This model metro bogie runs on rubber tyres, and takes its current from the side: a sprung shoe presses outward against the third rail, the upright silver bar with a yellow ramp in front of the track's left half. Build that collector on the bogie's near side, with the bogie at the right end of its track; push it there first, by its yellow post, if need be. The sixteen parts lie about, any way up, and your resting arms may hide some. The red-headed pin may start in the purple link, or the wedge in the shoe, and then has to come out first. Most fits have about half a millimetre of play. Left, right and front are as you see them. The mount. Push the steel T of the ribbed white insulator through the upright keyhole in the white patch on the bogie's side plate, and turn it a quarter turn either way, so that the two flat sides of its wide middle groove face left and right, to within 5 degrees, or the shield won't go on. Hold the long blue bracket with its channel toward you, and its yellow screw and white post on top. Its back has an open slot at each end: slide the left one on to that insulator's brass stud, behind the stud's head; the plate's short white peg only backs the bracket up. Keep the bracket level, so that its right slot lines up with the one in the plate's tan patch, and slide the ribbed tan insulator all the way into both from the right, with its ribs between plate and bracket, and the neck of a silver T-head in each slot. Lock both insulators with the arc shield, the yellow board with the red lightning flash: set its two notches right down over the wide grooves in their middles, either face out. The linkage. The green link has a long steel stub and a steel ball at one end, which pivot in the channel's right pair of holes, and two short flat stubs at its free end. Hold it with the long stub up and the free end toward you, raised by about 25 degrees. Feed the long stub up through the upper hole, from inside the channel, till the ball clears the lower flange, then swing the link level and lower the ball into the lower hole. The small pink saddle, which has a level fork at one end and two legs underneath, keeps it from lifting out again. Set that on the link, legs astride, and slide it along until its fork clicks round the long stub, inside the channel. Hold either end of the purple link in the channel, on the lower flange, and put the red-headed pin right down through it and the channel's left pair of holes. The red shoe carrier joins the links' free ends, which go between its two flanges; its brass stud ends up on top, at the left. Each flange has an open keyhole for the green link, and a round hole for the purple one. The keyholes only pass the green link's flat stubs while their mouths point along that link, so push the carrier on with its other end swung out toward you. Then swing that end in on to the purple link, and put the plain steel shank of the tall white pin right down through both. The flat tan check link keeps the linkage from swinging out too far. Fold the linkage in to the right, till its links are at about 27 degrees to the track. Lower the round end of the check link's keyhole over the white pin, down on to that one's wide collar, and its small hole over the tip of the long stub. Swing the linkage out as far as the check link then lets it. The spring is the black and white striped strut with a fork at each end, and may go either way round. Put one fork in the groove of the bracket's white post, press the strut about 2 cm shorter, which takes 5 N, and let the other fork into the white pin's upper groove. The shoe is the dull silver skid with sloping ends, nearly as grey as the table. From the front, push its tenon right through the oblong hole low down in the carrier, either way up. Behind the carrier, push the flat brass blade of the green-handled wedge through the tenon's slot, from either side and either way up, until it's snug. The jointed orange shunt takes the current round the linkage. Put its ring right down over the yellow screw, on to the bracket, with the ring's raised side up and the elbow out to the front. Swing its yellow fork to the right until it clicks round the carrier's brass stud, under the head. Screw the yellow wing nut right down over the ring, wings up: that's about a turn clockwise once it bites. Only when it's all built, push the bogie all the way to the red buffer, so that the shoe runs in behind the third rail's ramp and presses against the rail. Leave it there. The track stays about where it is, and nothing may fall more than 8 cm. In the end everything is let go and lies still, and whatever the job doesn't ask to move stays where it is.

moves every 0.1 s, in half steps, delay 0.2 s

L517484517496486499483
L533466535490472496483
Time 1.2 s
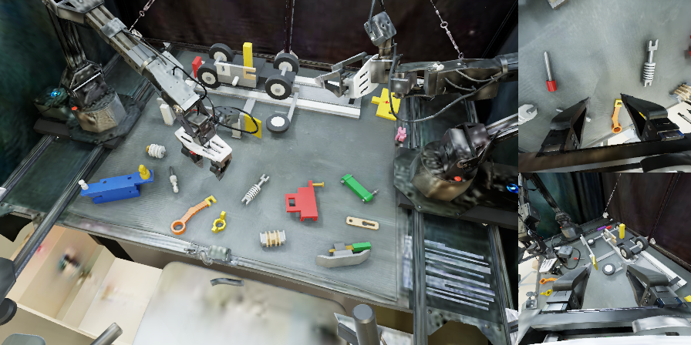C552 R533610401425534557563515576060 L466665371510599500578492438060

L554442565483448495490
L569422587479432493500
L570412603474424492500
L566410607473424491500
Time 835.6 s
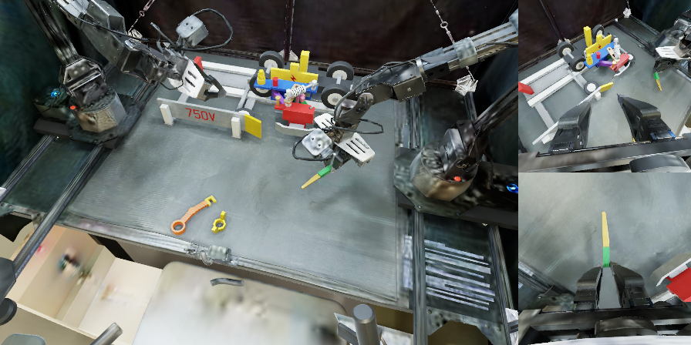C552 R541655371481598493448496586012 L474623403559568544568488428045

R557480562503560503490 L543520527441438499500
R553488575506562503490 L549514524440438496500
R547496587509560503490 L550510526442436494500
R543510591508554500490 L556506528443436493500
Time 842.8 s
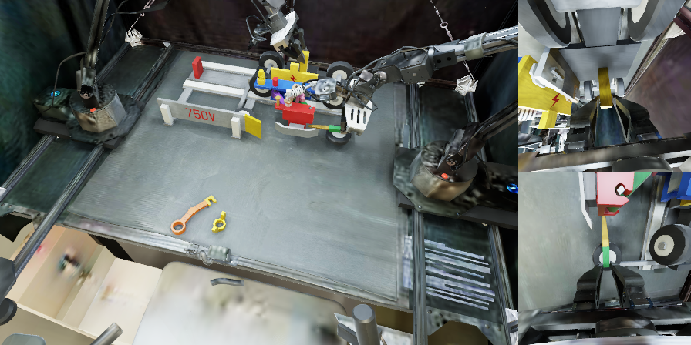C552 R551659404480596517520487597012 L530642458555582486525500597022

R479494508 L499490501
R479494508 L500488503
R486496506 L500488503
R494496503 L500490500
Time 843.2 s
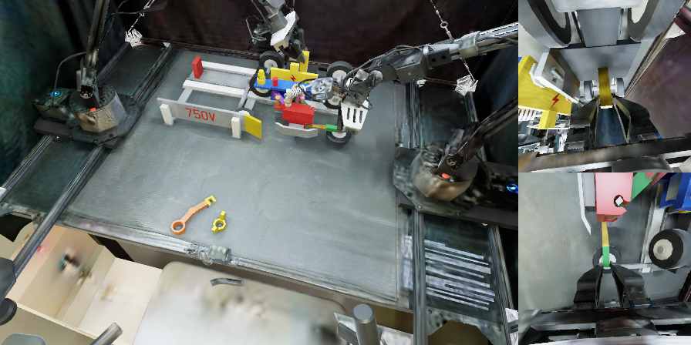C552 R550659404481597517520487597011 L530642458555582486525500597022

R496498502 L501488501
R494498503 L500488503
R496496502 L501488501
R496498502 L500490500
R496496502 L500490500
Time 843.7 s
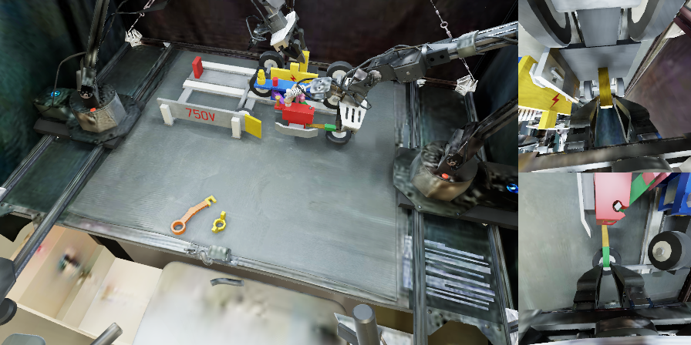C552 R549659404480596518521487597011 L530642458555582486525500597022

R496496502 L500490500
R497498500 L499492501
R496496502 L500488503
R496496502 L500490500
R496496502 L500490500
R496498502 L499490501
R497498503 L499490501
R497498503 L500490503
R492496500 L500490503
R484494502500502503490 L500490500
R482494502499500504490 L500488503
R482494502 L500488503
R486494503 L499492501
R492494503 L500490500
R496498502 L500488500
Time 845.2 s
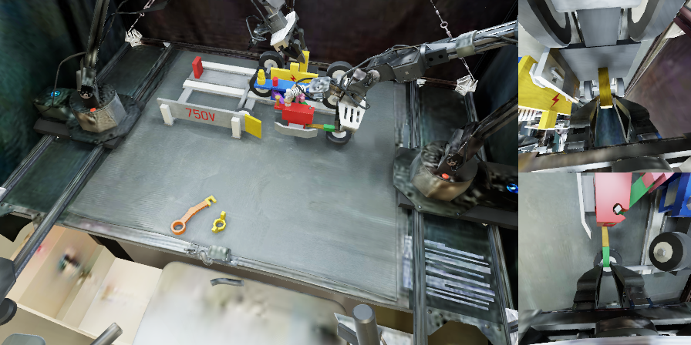C552 R548659404480596517522488597011 L530642458555582486525500597022

R497498503 L500490500
R497498503 L500492500
R497496503 L501490501
R497496503 L500490500
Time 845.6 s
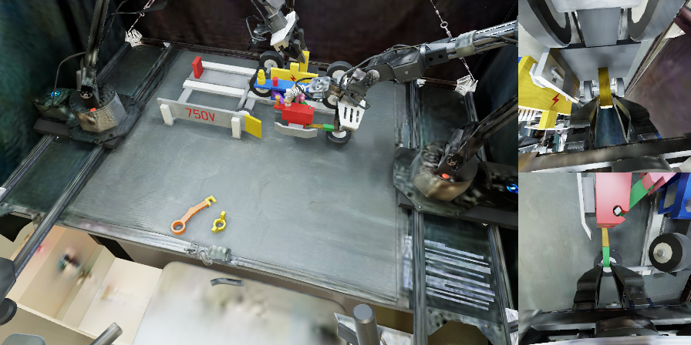C552 R548659404479596517521488597011 L530642458555582486525500597022

R497496503 L500490500
R497496503 L500490500
R497496503 L500490503
R497496503 L500492503
L500492500
L501490499
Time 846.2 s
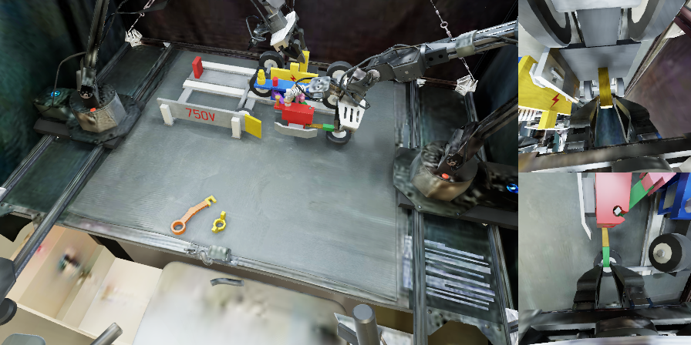C552 R548659404479596517521488597011 L530642458555582486525500597022

L501490499
L500492500
L500490500
L500490500
L500492500
L500492500
L500492500
L500490500
L500492500
L500492500
L500490500
L501490499
L500492500
L500490500
L501492499
L500492500
L500492497
L501492499
L500492500
L500492500
L500492500
L501492499
L501490501
L500490500
R493500499501500499490 L500492500
R487500496 L501490499
R484500496 L501490499
R486502498499502499490 L501492499
R486502500 L500492500
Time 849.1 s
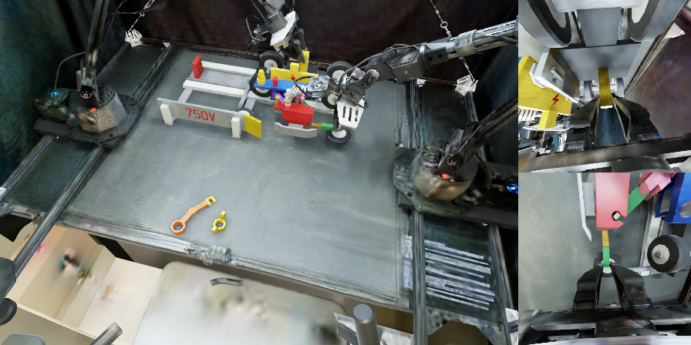C552 R547658404479596518521487597011 L530642458555582486525500597022

R483502500 L501492499
R480500500 L500492500
R482500499 L501492499
R487500499 L501492499
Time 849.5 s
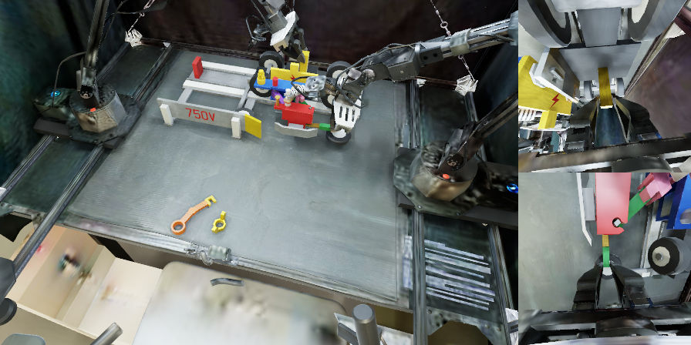C552 R545658405480596517522487597012 L530642458555582486525500597022

R490498499 L500492500
R497500500 L500492500
R501500501 L500492500
R504502501 L501490499
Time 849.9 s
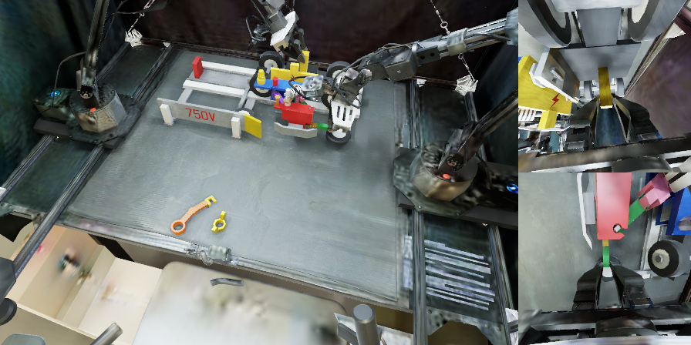C552 R544658405480596517522487597012 L530642458555582486525500597022

L501490499
L500494500
L500492500
L501492499
L500492500
L501492499
R504502498 L500490500
R501502499 L501492499
L501490499
L500492500
L501490499
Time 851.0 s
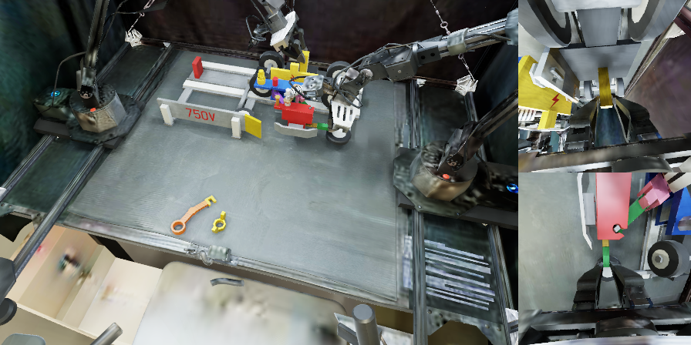C552 R544658405479596517522487597012 L530642458555582486525500597022

L501492499
L500492500
L500490500
R496500502500502500490 L500492500
R489498506497504503490 L500492500
R486496506496504504490 L501492499
R480496506497502506490 L500492500
R476494508497500506490 L501492499
R475494509499500507490 L501492499
R476494510499502507490 L500492500
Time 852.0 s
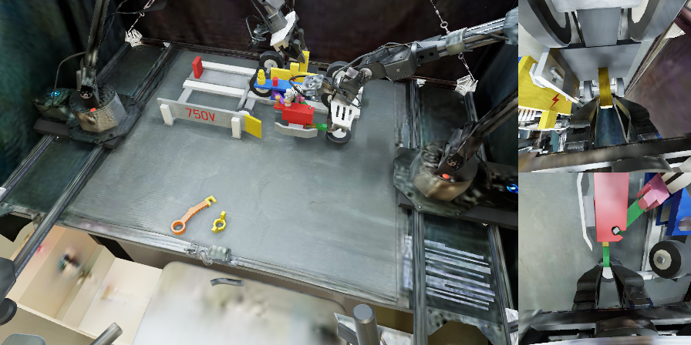C552 R543659405478596515524490597012 L530642458555582486525500597022

R476494510499502507490 L500492500
R475492509496500507490 L500492500
R473490508496502507490 L501492499
R473488511497502506490 L501492499
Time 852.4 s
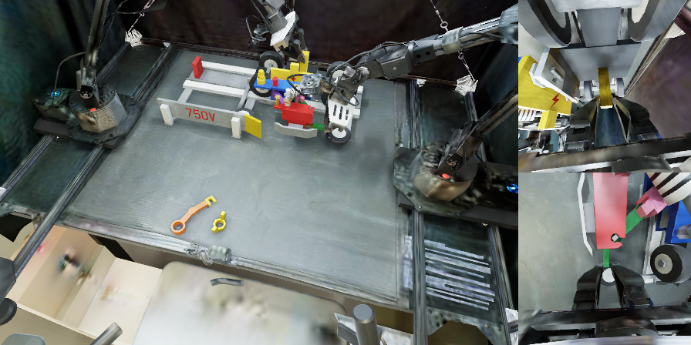C552 R541659405475596514524493597012 L530642458555582486525500597022

R476490510497502506490 L501492499
R476492513 L501492499
R476492513 L501492499
R476490513 L500492500
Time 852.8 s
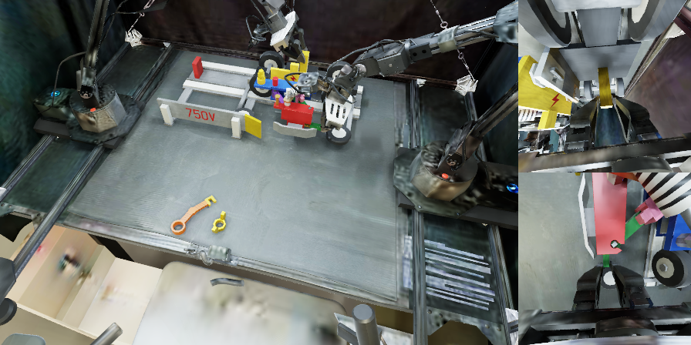C552 R539659405474596511525495597012 L530642458555582486525500597022

R476490510 L501492499
R480492506 L500492500
R482492505 L501492499
R485492505 L500492500
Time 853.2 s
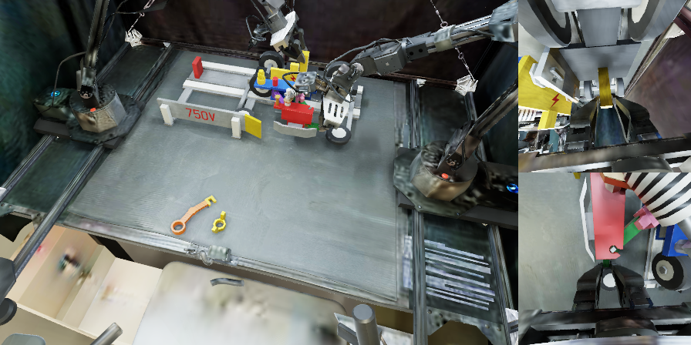C552 R538659406474596511525496597012 L530642458555582486525500597022

R485494505 L500492500
R485492505 L501492499
R483492506 L501492499
R483492506 L501492501
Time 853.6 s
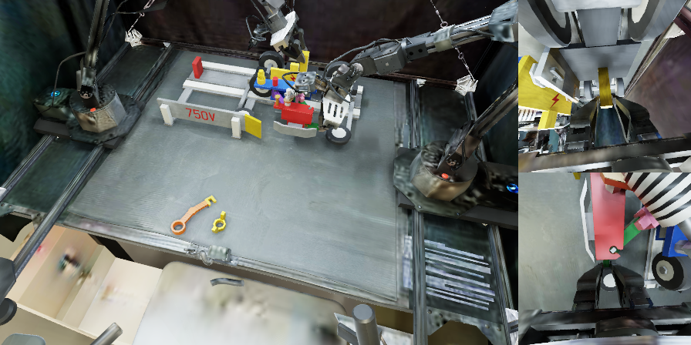C552 R538659406474596511525496597012 L529642458555582486525500597022

R483492506 L500494500
R483492506 L501492499
R483492506 L500492500
R483492506 L501494499
R483492506 L500492500
R486492506 L501492499
R486492506 L501492499
R487494505 L501492499
R486492506 L500492500
R490494504501500501490 L500492500
R497498500 L501492499
R497498500500500500514 L501492499
R497498500500500500508 L500492500
R496498502500500500505 L501494499
L500492500
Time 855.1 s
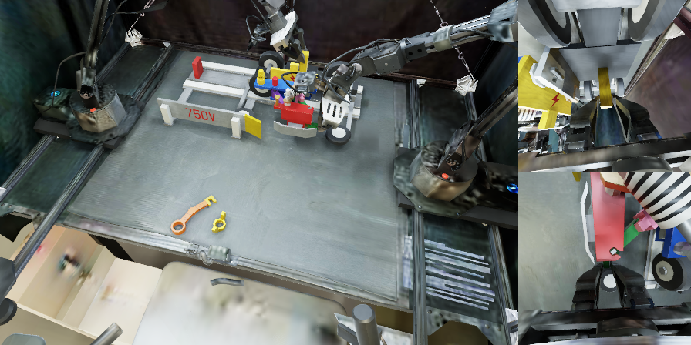C552 R537659406473596512525495597020 L529642458555582486525500597022

R501500496 L501492501
R503502497 L501494501
R507486496500500500500 L501494501
R508470497 L501494501
R511456497 L501494499
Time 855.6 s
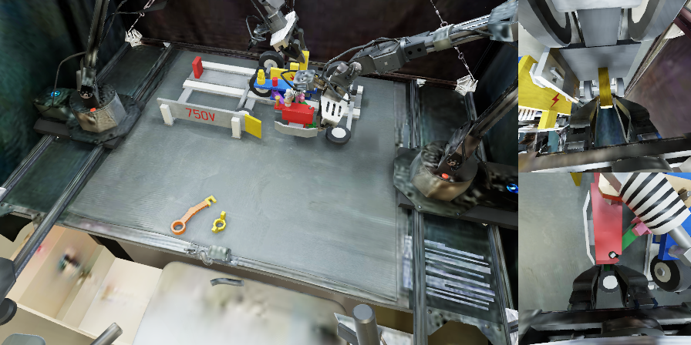C552 R537658407473595512525495597019 L529642458555582486525500597022

R515454495 L501494501
R518460495 L501494499
R515464495 L501494501
R513484495 L501494499
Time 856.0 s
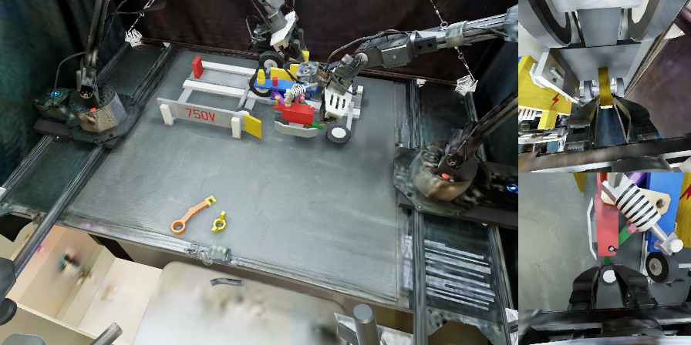C552 R538651405472595512525495597019 L529642458555582486525500597022

R513502495498500496500 L501494501
R510510496 L500496500
R510508496 L501494499
R511510494497500494500 L501494499
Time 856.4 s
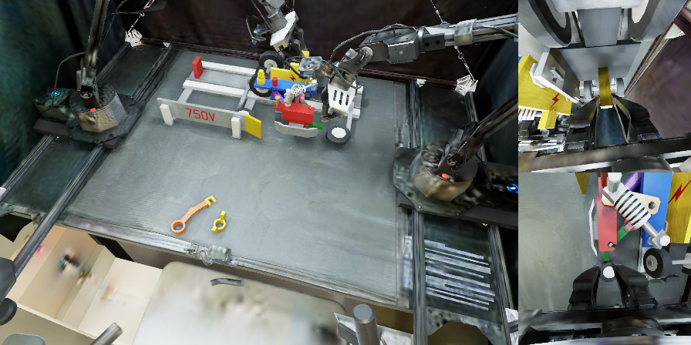C552 R538648405472595513525494597019 L529642458555582486525500597022

R510508496 L501496499
R511510497 L501494501
R511510497 L501494501
R511510497 L501494501
R510508496 L501496499
R510508496 L500496497
R510508496 L500496500
R507506498 L500494503
R508508497 L501494501
R508508497 L501496501
R508508497 L501494501
R508508497 L501494499
R508508497 L500496500
R508508497 L501496499
R508508497 L501496499
R508508497 L501496501
R506506497
R508508497 L501494499
R508508497
R508508497 L500496500
R507506498 L501494501
R508508497
R508508497 L501494499
R507506498 L500498500
R508508497 L500500500
R508508497 L500502500500500500521
R508508497 L500500500500500500521
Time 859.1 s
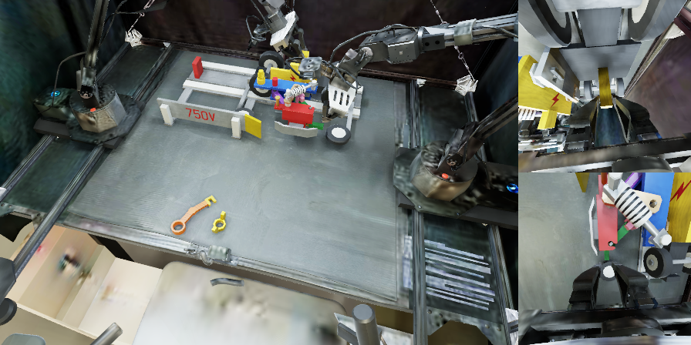C552 R539648405472595512525495597019 L529642458555582486525500597022

R506506497 L499510501501500501513
R508508497 L499524501
R507506498 L499526501
R507506498 L496528502500502506500
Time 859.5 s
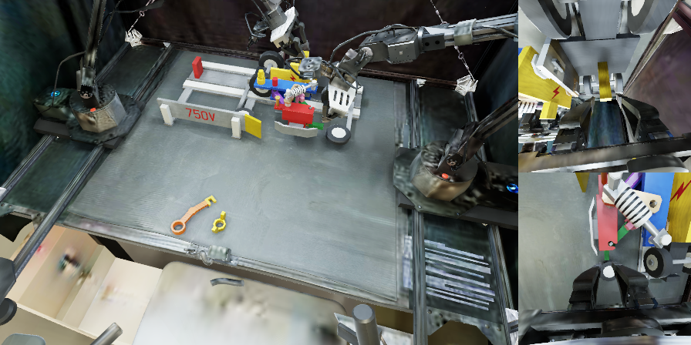C552 R539648405472595512525495597019 L530638458557581486524500597042

R508508497 L496528502500502506500
R507506498 L486518506500502506500
R508506497 L476512510499500507500
R508508497 L466494512500500506500
R508508497 L461480518
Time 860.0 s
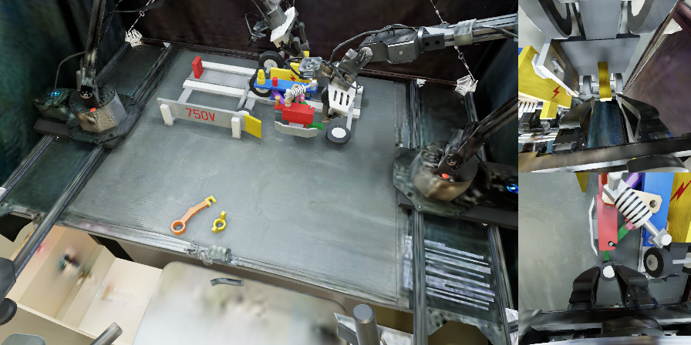C552 R539648405472595512525495597019 L528637459557581486523500597042

R507506498 L464482512500502506500
R508506497 L468486511500502506500
R508506497 L480500503500504506500
R508508497 L493508499502504504500
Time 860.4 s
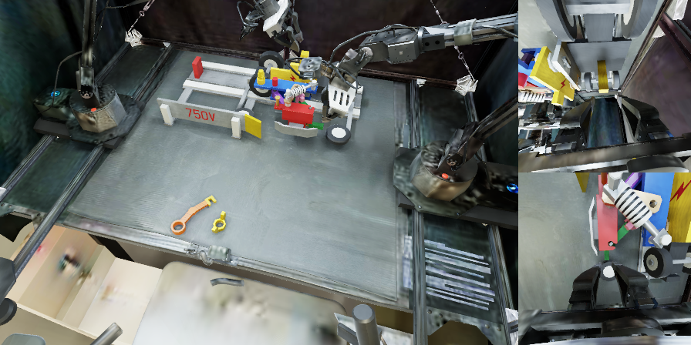C552 R539648405472595512525495597019 L524631460557581486523501597042

R508508497 L499516499
R506506497 L499520499
R506506497 L499520501
R506506497 L499516501
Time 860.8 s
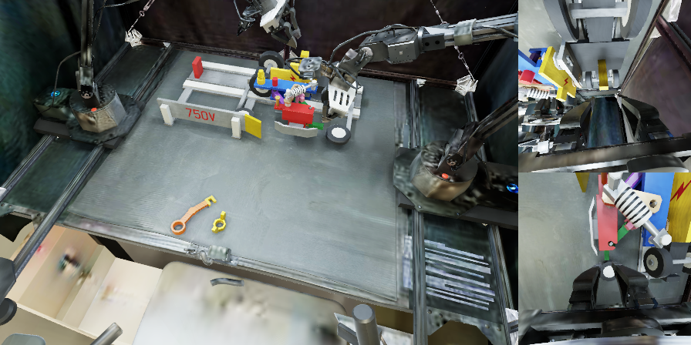C552 R539649405472595512525495597019 L523629460557581486523500597042

R508508497 L499520501
R507506498 L499518501
R508506497 L499520501
R507506498 L499520501
R507506498 L499520501
R506506497 L499520501
R507506498 L499518501
R508508497 L497520500
R506506497 L499518501
R508506497 L499516501
R507506498 L497518503
R508508497 L500516500
R508508497 L499518499
R507506498 L499516499
R506506497 L500516500
R508506497 L499516501
R508508497 L500518500
R508508497 L500516500
R508506497 L499518501
R508508497 L499518501
R506506497 L500516500
R506506497 L500518500
R508508497 L499518501
R506506497 L500518500
R506506497 L499516501
R508508497 L500516500
R506506497 L499518501
R508506497 L500518500
R508508497 L500516500
R506506497 L499516501
R508506497 L500516500
R508506497 L500518503
R506506497 L499516501
R506506497 L500518500
R508508497 L500516500
R508506497 L500518500
R522502477498508493525 L495510476502504504507
R536494454503514489525 L493500452500504506507
R547482442510522490515 L485476414502508507505
R551474444517528491500 L479456389502510507500
R553466462521532498500 L483458370509524505500
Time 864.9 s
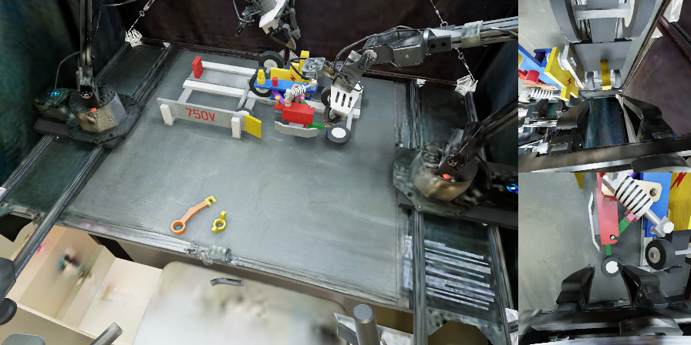C552 R542646400476596516535493593044 L522627455555582486524500597048

R553462473526534502500 L487474363514538505500
R548458488529538513500 L482500356520550508500
R544456495530540520500 L477514353523558511500
R537452505529540530500 L469522352524560512500
